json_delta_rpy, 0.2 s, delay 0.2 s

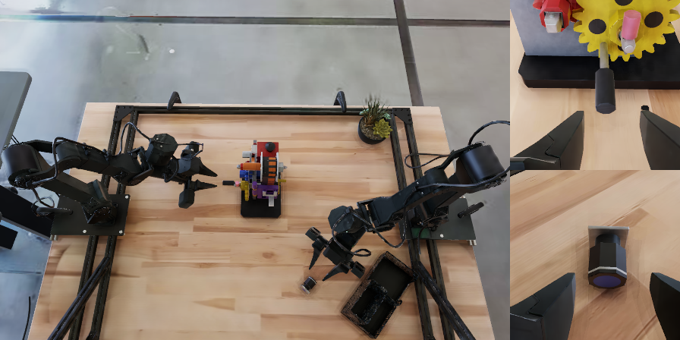R -157 -154 41, -63 53 -57, 65 76 0, 40. L 94 144 72, -1 -87 -50, -100 1 0, 29. Camera -300 14 1030, 41 1 -91, 1 -100 0

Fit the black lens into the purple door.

{"right": {"position": {"x": -2.0, "y": 1.9, "z": -2.6}, "rotation": {"roll": 0.0, "pitch": -0.1, "yaw": -0.2}, "grip": 0.52}}
